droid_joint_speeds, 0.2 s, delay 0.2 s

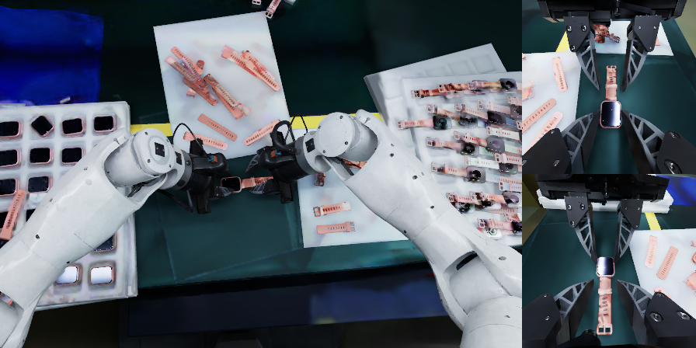R joints -60 -56 40 -79 0 10 62, 379 -45 35, -6 64 -77, 100 10 1, 36. L joints 63 -57 -39 -88 2 29 -53, 375 15 34, 5 -57 -82, -100 -9 0, 31. Camera 143 4 851, 29 -7 -95, -5 -100 6

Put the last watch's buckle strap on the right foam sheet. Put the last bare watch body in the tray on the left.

[0.00, -0.01, -0.01, 0.01, 0.00, 0.00, -0.01, 0.54, 0.00, -0.01, 0.00, 0.02, 0.00, -0.01, 0.01, 0.33]
